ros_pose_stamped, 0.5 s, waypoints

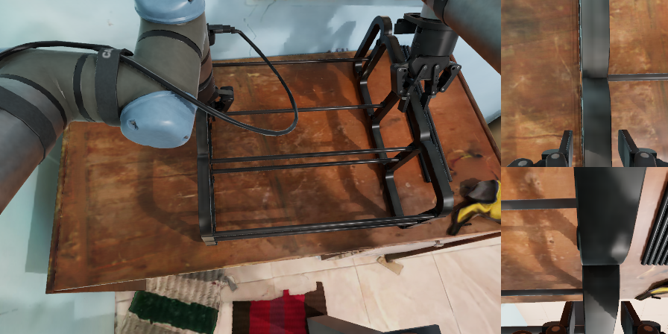R 530 -384 186, -54 1 -84, -3 -100 0, 43. L 546 77 186, 13 -4 -99, -3 -100 3, 43. Camera 207 42 728, 37 -9 -93, -12 -99 5
right_pose: {position: {x: 0.5298, y: -0.3837, z: 0.1864}, orientation: {x: -0.960, y: 0.016, z: 0.281, w: 0.002}}
right_gripper: {position: 0.0430}
left_pose: {position: {x: 0.5462, y: 0.0769, z: 0.1865}, orientation: {x: 0.998, y: -0.016, z: 0.063, w: 0.018}}
left_gripper: {position: 0.0434}

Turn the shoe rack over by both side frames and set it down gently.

right_pose: {position: {x: 0.5420, y: -0.3900, z: 0.2184}, orientation: {x: -0.948, y: 0.090, z: 0.302, w: 0.047}}
right_gripper: {position: 0.0656}
left_pose: {position: {x: 0.5373, y: 0.0841, z: 0.2231}, orientation: {x: 0.995, y: 0.059, z: 0.003, w: 0.074}}
left_gripper: {position: 0.0656}
